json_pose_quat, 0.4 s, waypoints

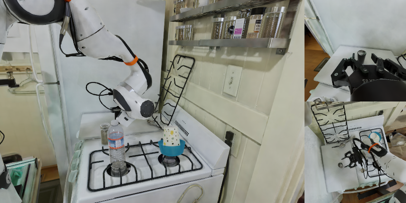R 503 309 146, -4 94 -34, 100 3 -4, 67. Camera 247 -543 505, 45 83 -33, 89 -46 5
{"arm": {"position": [0.503, 0.309, 0.146], "rotation": [0.422, -0.578, -0.581, -0.388], "gripper": 0.067}}

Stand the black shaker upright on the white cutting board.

{"done": true}
